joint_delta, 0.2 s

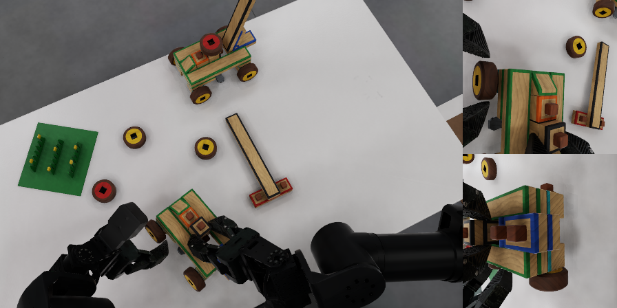R joints -19 -43 56 -132 97 -26 60, 367 -9 108, 62 35 -70, -27 94 23, 31. L joints -19 35 -37 -120 -12 62 -60, 414 78 61, 18 -51 -84, -95 -30 -2, 60. Camera 221 -8 1004, 28 -13 -95, -43 -90 0

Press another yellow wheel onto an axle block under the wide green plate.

R500497499501500501497469 L500500500500500500500507
